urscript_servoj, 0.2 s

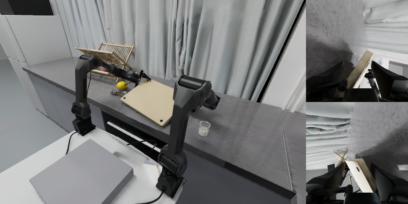R joints -9 100 -55 92 56 -31, 416 -167 89, 56 75 -36, -27 -24 -93, 73. L joints 5 108 -67 -89 53 27, 456 156 77, 53 -75 -39, 26 -29 92, 76. Camera -317 -421 499, 71 48 -51, 56 -83 0
servoj([-0.1513, 1.7366, -0.9629, 1.6103, 0.9741, -0.5420]) # right
rq_move(68) # right
servoj([0.0859, 1.8849, -1.1701, -1.5495, 0.9322, 0.4630]) # left
rq_move(62) # left

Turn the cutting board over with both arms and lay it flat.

servoj([-0.1215, 1.7280, -0.9569, 1.5490, 0.8550, -0.6748]) # right
rq_move(70) # right
servoj([0.0471, 1.8688, -1.1464, -1.5111, 0.8914, 0.6678]) # left
rq_move(67) # left
